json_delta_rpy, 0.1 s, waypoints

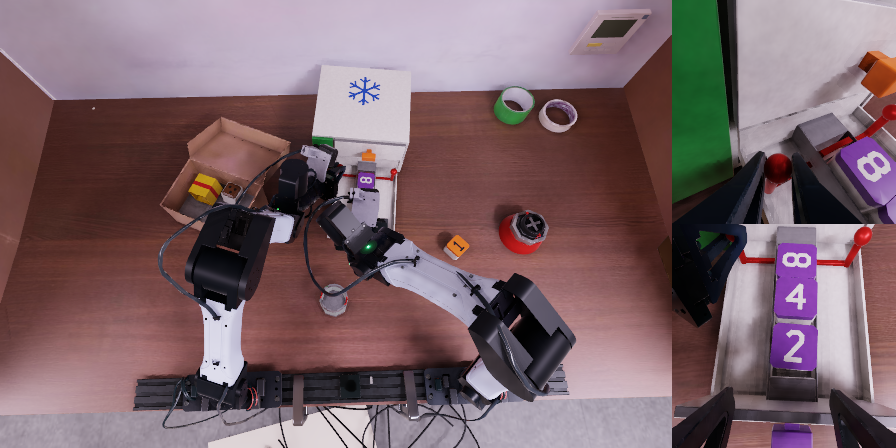R 337 -26 90, 61 -4 -79, -8 -100 -1, 62. L 498 17 56, 70 -62 -36, -58 -78 22, 17. Camera 29 34 894, 36 -1 -93, -2 -100 0

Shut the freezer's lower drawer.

{"right": {"position": {"x": -45.4, "y": -1.6, "z": -12.3}, "rotation": {"roll": -1.2, "pitch": -6.3, "yaw": -1.9}, "grip": 0.69}, "left": {"position": {"x": -0.1, "y": 0.0, "z": 0.0}, "rotation": {"roll": 0.0, "pitch": 0.3, "yaw": -0.6}, "grip": 0.00}}
